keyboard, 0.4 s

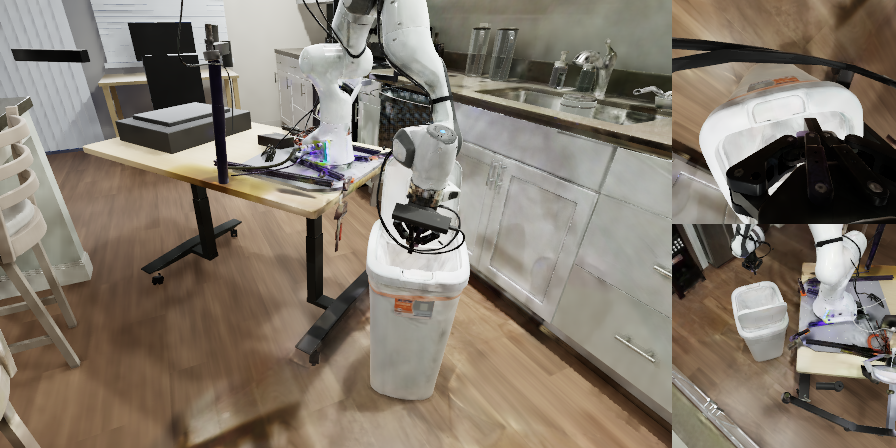R 208 559 866, -8 99 15, -93 -13 35, 0. Camera 314, 0 49 87, 100 0 0

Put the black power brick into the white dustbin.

> a45 r55 w25 k3 e16 j1
